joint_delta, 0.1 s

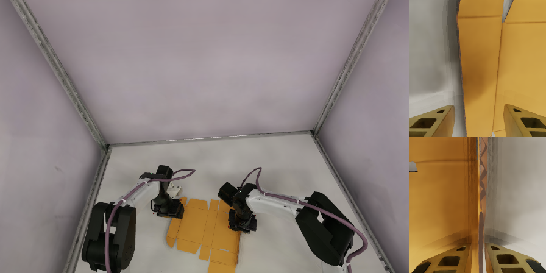R joints 41 115 76 -54 -4 56, 251 -69 14, -9 1 -100, -28 -96 1, 9. L joints -13 111 74 -55 13 2, 319 190 36, -8 -21 -97, -26 -94 22, 37. Camera -41 63 884, 68 -2 -73, -7 -100 -3

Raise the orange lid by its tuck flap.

R500518500508500500499 L565504469505609590499
